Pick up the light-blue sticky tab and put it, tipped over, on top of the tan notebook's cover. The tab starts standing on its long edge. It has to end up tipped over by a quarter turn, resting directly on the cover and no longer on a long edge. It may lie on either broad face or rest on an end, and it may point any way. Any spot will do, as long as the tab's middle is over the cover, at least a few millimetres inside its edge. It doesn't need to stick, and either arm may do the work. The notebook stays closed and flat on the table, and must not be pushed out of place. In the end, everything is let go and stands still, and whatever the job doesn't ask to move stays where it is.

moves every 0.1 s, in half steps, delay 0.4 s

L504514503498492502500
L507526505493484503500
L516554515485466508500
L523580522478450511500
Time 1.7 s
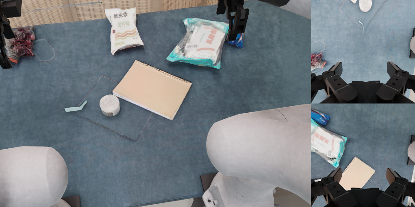C559 R543643392501600499516499401085e562558276 L417644373502600500517500401085e438558257

L526596528472436514500
L525602536469428515500
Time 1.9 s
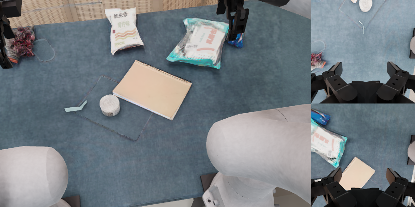C559 R543643392501600499516499401085e562558276 L417644373501600500518500402085e438557257

L524598540467424515500
L523594544468422513500
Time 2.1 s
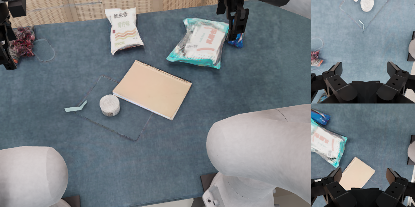C559 R543643392501600499516499401085e562558276 L419646374500600497527497404085e439556260

L521588546468422513500
L521586544466420513500
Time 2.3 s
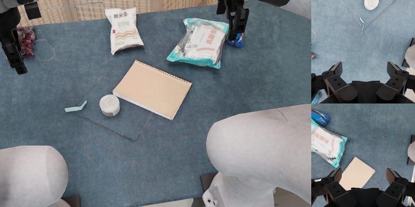C559 R543643392501600499516499401085e562558276 L420651374497600492537494407085e440555264

L524584540464420512500
L525582536461420514500
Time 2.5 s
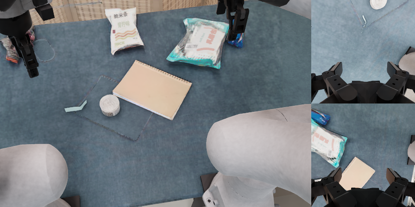C559 R543643392501600499516499401085e562558276 L423659375495598482559488420085e440552276

L527582535461420514500
L529582533461420514500
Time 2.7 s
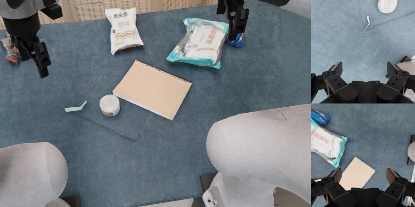C559 R543643392501600499516499401085e562558276 L424665378495597474574486434085e438550287

L532586531462418512500
L534588530462418512500
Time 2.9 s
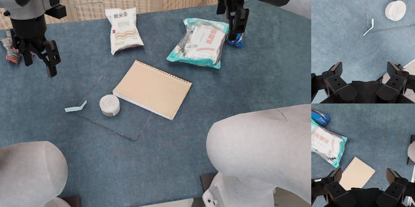C559 R543643392501600499516499401085e562558276 L426671380498594467586485451085e436550298

L532590527462420510500
L530592525462424510500
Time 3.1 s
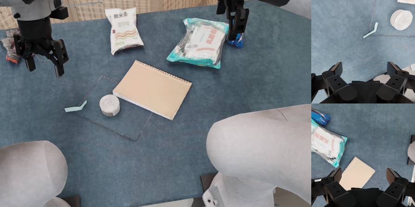C559 R543643392501600499516499401085e562558276 L427677382501591459594486471085e433551308

L527588519466434509500
L526582512470442507500
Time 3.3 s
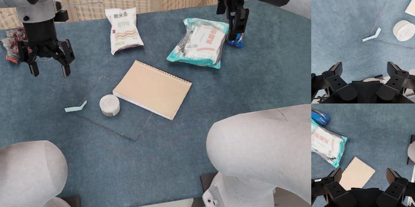C559 R543643392501600499516499401085e562558276 L429682383506588453599488491085e429554318

L523566508479458505500
L519552505486472502500
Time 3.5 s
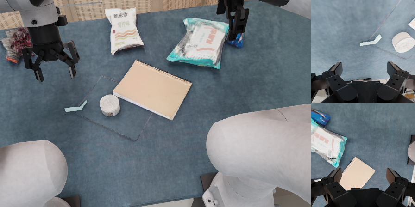C559 R543643392501600499516499401085e562558276 L431689385513585448599492512085e426557326

L513534506492484501500
L511520510496490501500
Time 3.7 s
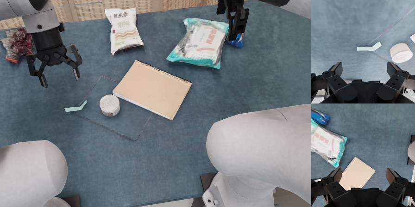C559 R543643392501600499516499401085e562558276 L433695386520581445596496528085e424561333

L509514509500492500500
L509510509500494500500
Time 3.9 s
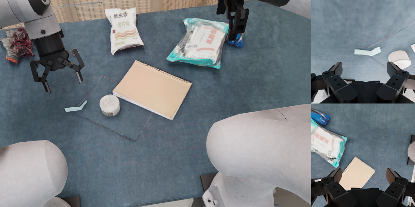C559 R543643392501600499516499401085e562558276 L434700385524578443593499538085e422564337

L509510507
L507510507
